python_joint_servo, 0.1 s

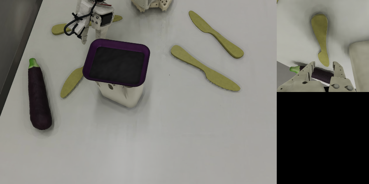R joints 43 -25 47 39 95, 158 -139 64, 36 -34 -87, 65 76 -2, 29. Camera 479 -40 495, -43 0 -90, 2 100 -1
arm.servo_j([0.748, -0.435, 0.819, 0.673, 1.664])
arm.gripper.move(0.029)

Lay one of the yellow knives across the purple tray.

arm.servo_j([0.744, -0.305, 0.872, 0.540, 1.722])
arm.gripper.move(0.030)
